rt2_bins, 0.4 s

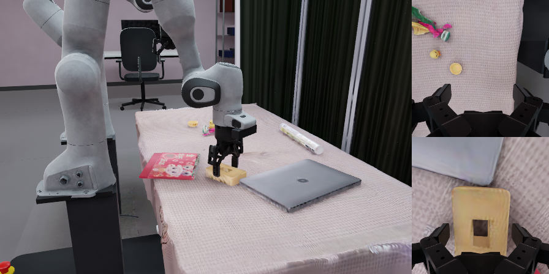R 410 -305 27, 0 1 -100, -83 -56 0, 85. L 329 246 310, 0 1 -100, -100 1 0, 85. Camera 97 -1265 470, 24 92 -31, 97 -25 0

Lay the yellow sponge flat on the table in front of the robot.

0 128 128 128 128 128 128 69 128 128 128 128 128 128 0
